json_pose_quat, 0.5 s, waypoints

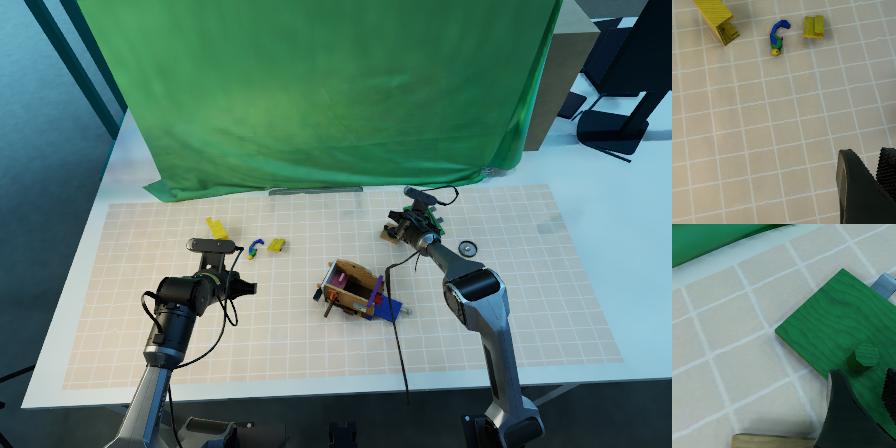R 560 -192 37, 61 -24 -75, -42 -91 -6, 25. L 277 258 252, 54 -8 -84, -14 -99 0, 16. Camera -112 33 1027, 56 0 -83, -2 -100 -2
{"right": {"position": [0.560, -0.192, 0.037], "rotation": [0.049, 0.912, -0.212, 0.348], "gripper": 0.025}, "left": {"position": [0.277, 0.258, 0.252], "rotation": [0.020, 0.957, -0.068, 0.281], "gripper": 0.016}}

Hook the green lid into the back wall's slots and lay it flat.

{"right": {"position": [0.575, -0.201, 0.026], "rotation": [0.053, 0.910, -0.213, 0.353], "gripper": 0.024}, "left": {"rotation": [0.020, 0.957, -0.068, 0.280]}}
